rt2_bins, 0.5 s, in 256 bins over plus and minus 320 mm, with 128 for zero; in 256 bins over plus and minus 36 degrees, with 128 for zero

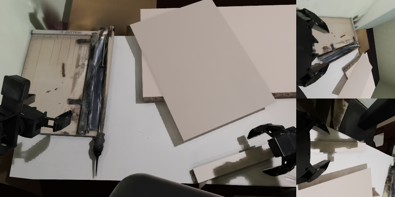R 273 -300 19, -15 40 -91, 93 36 0, 74. L 377 315 145, 60 -23 -76, -36 -93 0, 82. Camera 145 35 838, 35 2 -94, 5 -100 0

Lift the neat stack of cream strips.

0 128 128 128 128 127 128 149 128 127 128 128 128 125 0
